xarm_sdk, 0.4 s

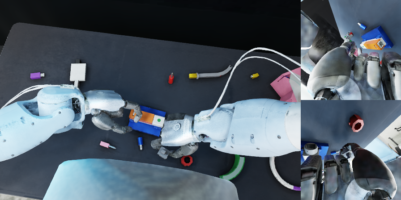R 295 -57 43, -22 13 -97, -52 -85 0, 19, tips -51 -80 195, -47 -104 196, -27 -76 98, -7 -80 92, 11 -87 83. L 361 44 93, -42 -58 -70, 88 -46 -15, 20, tips -45 82 195, -45 109 195, -22 76 100, -3 78 94, 16 85 83. Camera 201 -15 773, 33 2 -94, 5 -100 0
right.set_servo_cartesian([295.5, -57.3, 42.8, 179.8, 15.0, -31.3])
right.set_gripper_position(166)
right.move_thumb(-50.6, -79.8, 195.4)
right.move_index(-47.4, -103.9, 195.7)
right.move_middle(-27.3, -75.6, 98.1)
right.move_ring(-7.1, -79.8, 92.3)
right.move_little(10.6, -87.4, 83.4)
left.set_servo_cartesian([360.7, 44.2, 93.3, -168.0, 44.3, 71.0])
left.set_gripper_position(174)
left.move_thumb(-45.4, 81.7, 195.0)
left.move_index(-44.9, 109.4, 194.6)
left.move_middle(-22.1, 75.8, 99.6)
left.move_ring(-2.7, 77.8, 94.5)
left.move_little(15.8, 84.7, 83.4)

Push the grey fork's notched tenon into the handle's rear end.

right.set_servo_cartesian([295.9, -57.1, 51.0, 178.5, 17.3, -36.0])
right.set_gripper_position(0)
right.move_index(-47.5, -104.1, 195.8)
left.set_servo_cartesian([360.7, 44.1, 93.4, -168.1, 44.3, 70.9])
left.set_gripper_position(190)
left.move_thumb(-45.4, 81.8, 194.9)
